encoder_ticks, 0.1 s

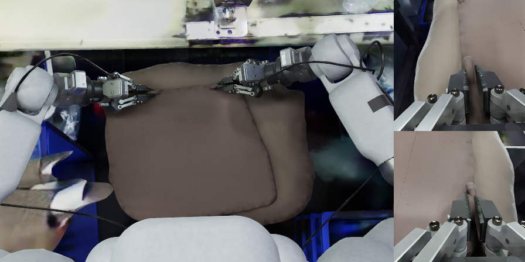R joints -33 49 -12 79 13 1 -68, 444 -60 -100, -1 80 -61, 99 8 9, 9. L joints 48 -46 -2 -89 -11 3 65, 429 103 -99, 12 -79 -60, -99 -8 -10, 9. Camera 96 -2 1065, 20 0 -98, -2 -100 0
1672,2604,1916,2951,2199,2056,1269,9,2590,1522,2021,1040,1925,2079,2788,9

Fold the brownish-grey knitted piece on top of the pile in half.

1675,2595,1919,2967,2206,2042,1268,0,2589,1529,2017,1024,1919,2095,2791,0
